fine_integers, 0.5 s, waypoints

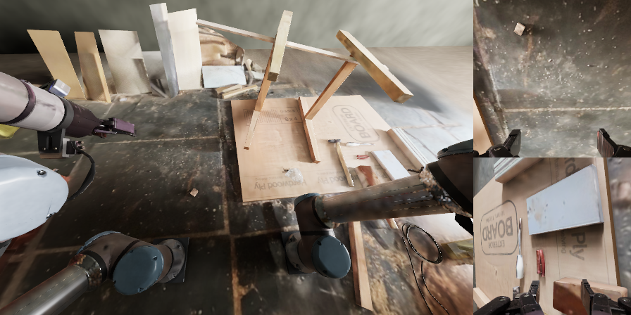R 293 -889 175, 68 -2 -73, -73 5 -68, 51. L 372 365 435, 46 -1 -89, -1 100 -1, 88. Camera 71 16 771, 51 -5 -86, -5 -100 3
29345,-88888,17485,-17331,18327,-6992,5125,37163,36541,43511,-105,26644,-100,8753

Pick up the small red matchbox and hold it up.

30273,-68910,17485,-17722,18867,-2994,5236,37164,36541,43512,-105,26644,-100,8760
